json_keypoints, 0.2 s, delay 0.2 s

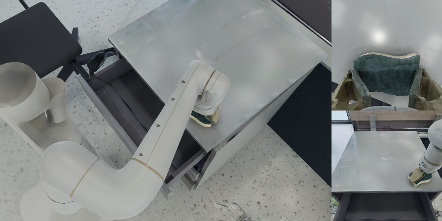R 430 -210 13, 13 5 -99, 40 -91 0, 100. Camera 72 -465 947, 26 33 -91, 78 -63 0
{"arm": {"points": [415.2, -216.5, 132.0, 406.0, -154.9, 13.0, 454.6, -265.1, 13.2]}}

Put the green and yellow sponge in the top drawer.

{"arm": {"points": [406.7, -220.5, 174.8, 405.8, -177.8, 55.9, 437.7, -250.1, 56.0]}}
